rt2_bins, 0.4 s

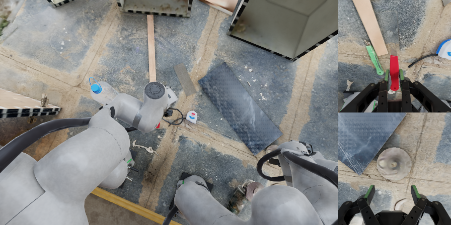R 293 -561 62, 0 0 -100, 16 -99 0, 85. L 288 95 87, -11 -2 -99, 21 -98 -1, 22. Camera 191 -10 999, 14 7 -99, 38 -93 -1

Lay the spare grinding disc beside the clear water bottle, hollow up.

0 127 127 104 128 128 132 0 111 127 100 128 128 113 255
